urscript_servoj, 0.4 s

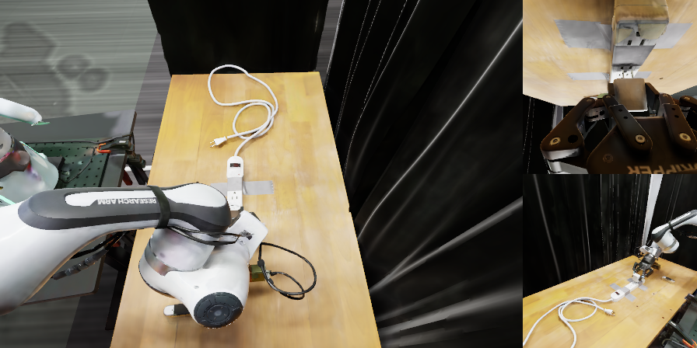R joints -72 65 47 -110 -3 130 -121, 520 -74 65, -1 76 -65, -100 0 1, 42. Camera 583 -395 727, 2 55 -84, 100 -4 0
servoj([-1.2559, 1.1274, 0.8246, -1.9119, -0.0545, 2.2649, -2.1120])
rq_move(127)

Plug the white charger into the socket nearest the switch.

servoj([-1.2502, 1.1358, 0.8195, -1.9055, -0.0561, 2.2678, -2.1141])
rq_move(247)
